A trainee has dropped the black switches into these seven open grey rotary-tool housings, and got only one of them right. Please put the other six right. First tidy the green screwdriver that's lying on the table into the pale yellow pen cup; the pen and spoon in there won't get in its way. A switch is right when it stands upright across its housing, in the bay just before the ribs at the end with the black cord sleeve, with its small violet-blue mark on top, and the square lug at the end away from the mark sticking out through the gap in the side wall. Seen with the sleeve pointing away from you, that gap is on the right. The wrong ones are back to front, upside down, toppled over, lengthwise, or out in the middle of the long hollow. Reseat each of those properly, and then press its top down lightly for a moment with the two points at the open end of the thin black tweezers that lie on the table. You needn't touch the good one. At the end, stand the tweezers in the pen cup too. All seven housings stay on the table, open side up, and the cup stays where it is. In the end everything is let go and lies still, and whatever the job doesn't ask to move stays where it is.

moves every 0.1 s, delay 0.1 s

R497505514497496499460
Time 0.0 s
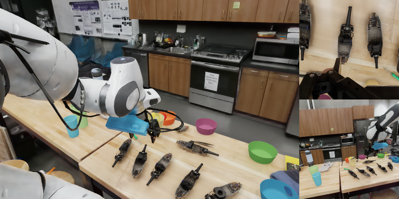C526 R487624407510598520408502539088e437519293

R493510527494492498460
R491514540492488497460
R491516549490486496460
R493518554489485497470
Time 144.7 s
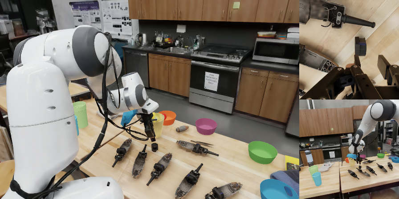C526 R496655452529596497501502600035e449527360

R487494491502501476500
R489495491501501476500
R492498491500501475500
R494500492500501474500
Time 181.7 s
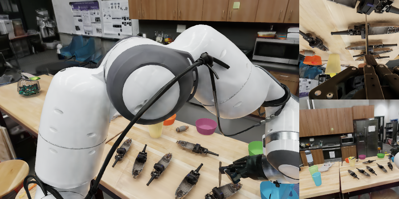C526 R555638381447563557427501431003e493528328

R497493497
R498494499
R499495500
R500497501
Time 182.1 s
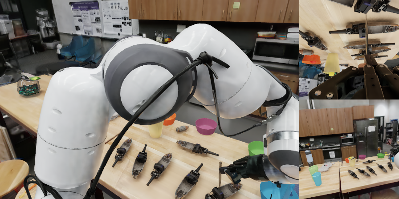C526 R554637380446563556428500431003e493528327

hold
hold
hold
hold
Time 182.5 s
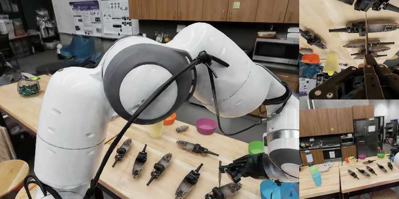C526 R554636380446563556429501430003e493528327

R500503500
R500505499
R500507499
R500509500
R500511500
R500513500
R500514500
R501515501
R501513501
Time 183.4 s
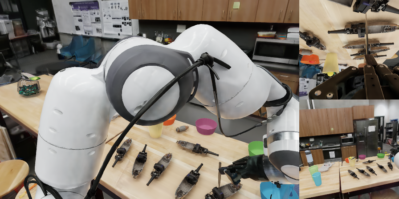C526 R554638379445562556428500430003e493528327

R502511501
R503509501
R503508501
R503508501
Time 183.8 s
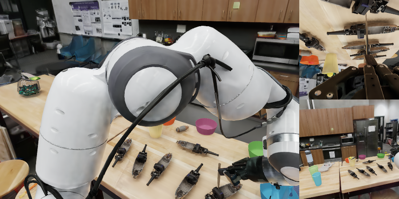C526 R554639379445562556428499430003e494528327

R503508501
R503508501
R503507501
R502504502
R501503502
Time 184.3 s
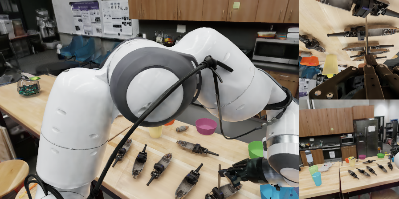C526 R554640379445562556429499430003e494529327

R501503502
R501503502
R501503502
R501496502
R501489502
R492482510
R483474518
R471474528
R462476533
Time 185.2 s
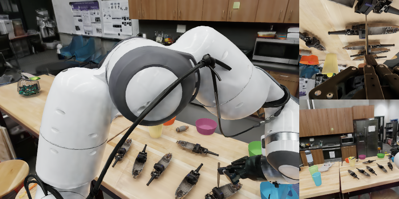C526 R553638382445563555430501429003e493528328

R456480534498503500498
R463484524498504501498
R465486521498504501498
R469487517499504501498
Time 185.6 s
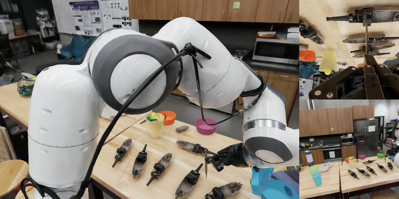C526 R544636392445563555430502428003e487524329

R471488516499504501498
R473489515499504501498
R476489513499504502498
R480488511499504502498
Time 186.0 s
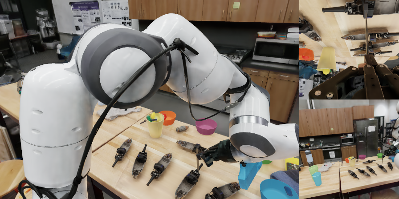C526 R538636397446564555430502429003e483523330

R485491507499504502498
R489494504499504502498
R491497502499503502498
R492498501499503502498
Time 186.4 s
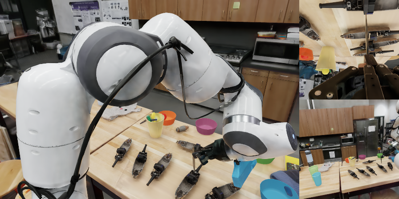C526 R535637399446564555430502429003e481522330

R493499502499503501498
R493498503
R494496503
R494494503
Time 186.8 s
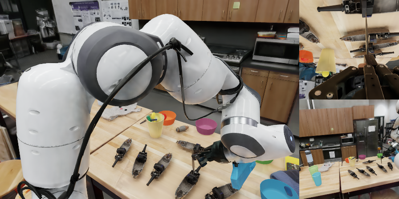C526 R534638398447564555429501430003e481522330

R495493503
R495493503
R495493503
R495493502
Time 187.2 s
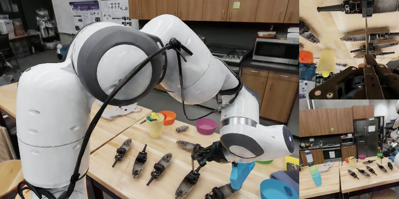C526 R534639399447564555429501430003e481522330

R496493500
R497494499
R498495499
R499497499
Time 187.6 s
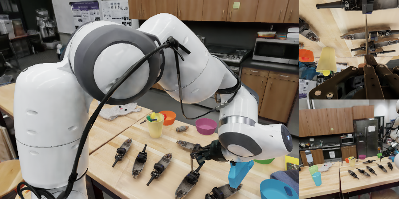C526 R533637400447564556428501431003e480521330

hold
hold
hold
hold
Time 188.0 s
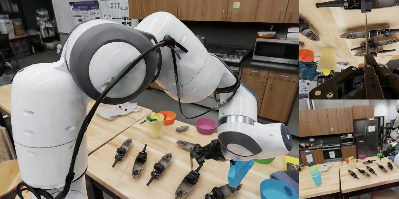C526 R533637399447564556427501431003e479521329

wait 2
R500502500
R500504499
R500506499
R500508499
R501509500
R502511501
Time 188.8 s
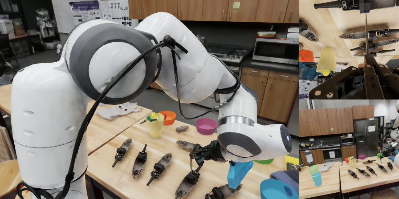C526 R532637399447564556427500431003e479521329

R502512501
R503513501
R503511501
R504510501
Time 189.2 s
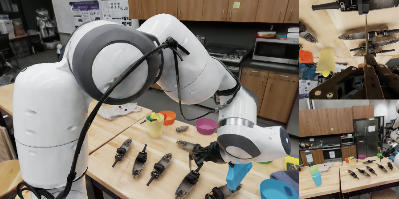C526 R532638399446563556427499432003e480521330

R505508501
R505508501
R505507501
R505507501
R504506501
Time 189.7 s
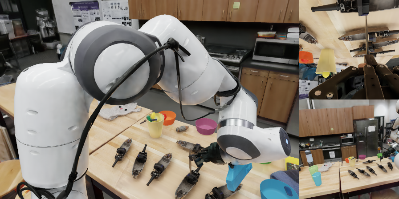C526 R532639399447563556427499432003e480522330

R503505501
R503504500
R503504500
R503504500
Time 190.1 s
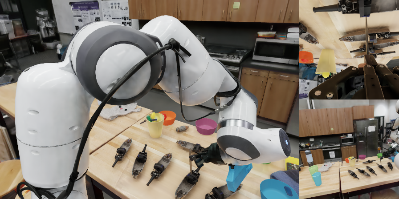C526 R532640399447564556427500431003e480522330

R503498500
R503491500
R495484504500498500498
R486476508500496500498
R471476514500493501498
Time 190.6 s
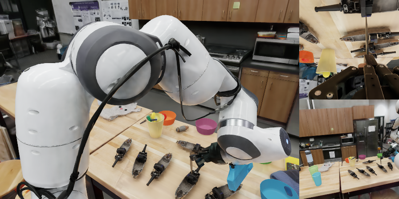C526 R533639400447564556428501431003e480522330

R459477517499490501498
R452479518499489502498
R447483516498489502498
R445484513498489502498
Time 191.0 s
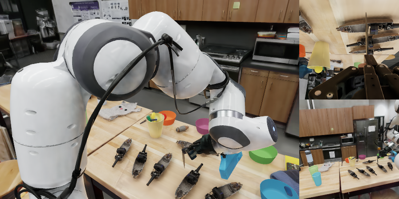C526 R524636407443563552435503424003e477521331

R447485511498490502498
R460486504498493502498
R466488502498495502498
R470490501498496502498
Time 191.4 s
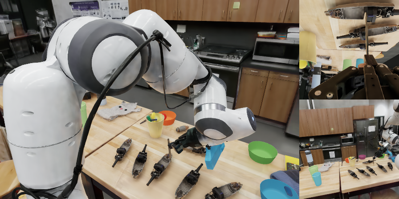C526 R512635413437563546443503418003e474520333

R471491502498496502498
R472491502498496502498
R474490502498496502498
R479490500498498501498
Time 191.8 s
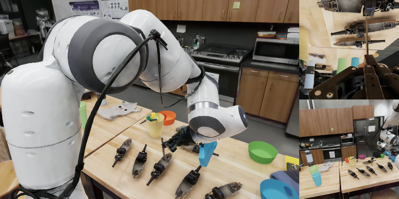C526 R506636415435562543447502415003e473520333

R484493498
R488496496
R491498495
R492500496
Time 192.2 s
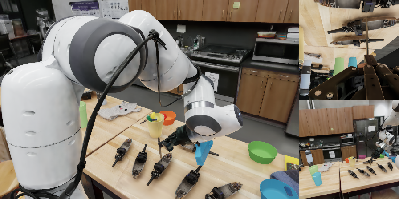C526 R503636416433562541449501414003e472520334

R493501497
R494500498
R494498498
R495497499
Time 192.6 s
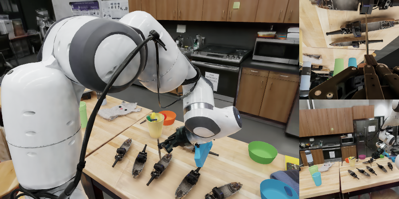C526 R503637415433562541448501414003e472520334

R495497499
R495497499
R495497499
R495497499
R497496498
R498496498
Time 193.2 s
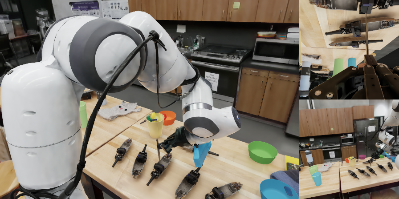C526 R502638415433562541448500414003e472520334

R499496498
R500496498
R500497498
R501498499
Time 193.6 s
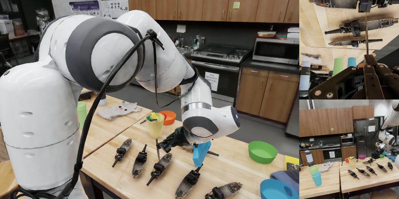C526 R501637415433563541448501414003e471519333

hold
hold
hold
hold
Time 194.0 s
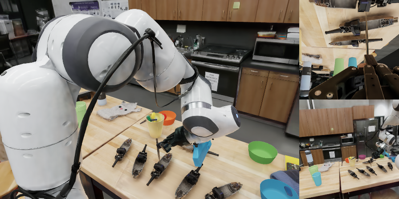C526 R501636415434563541447500415003e471519333

R500503500
R500505500
R500507500
R501509500
R501510501
R502511501
R502512502
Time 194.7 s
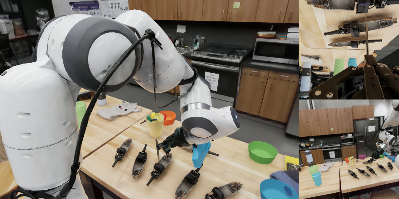C526 R501638414434563541447500415003e471519333

R502512502
R502510503
R502508503
R502507503
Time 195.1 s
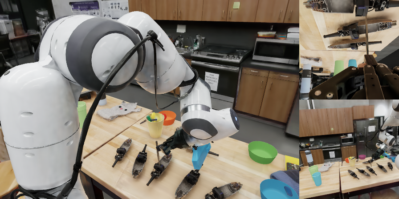C526 R501639414434563541447499415003e471519333

R502506503
R502506503
R502505503502498500498
R502504503
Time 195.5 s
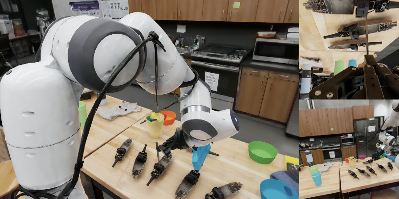C526 R501640414434563541447499415003e472519334

R502504502
R502504502
R501505501
R500505500
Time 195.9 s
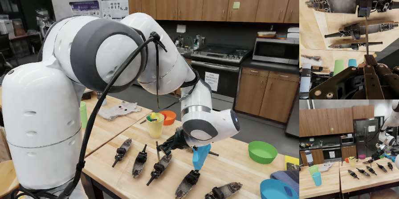C526 R501640415434563541448500415003e472520334

R500505500
R500505499
R500505499
R500505499
R500505499
R500505499
R500505499
R500499499
R500492499
R491484505
R483476511
R471475519
R462476525
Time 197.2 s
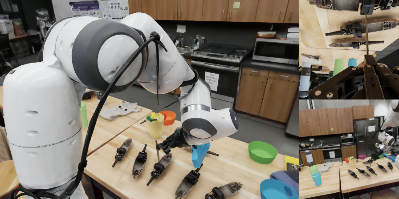C526 R500639417433562541449501414003e472520335

R458478526
R467484517
R471488512498503500498
R475491508498503500498
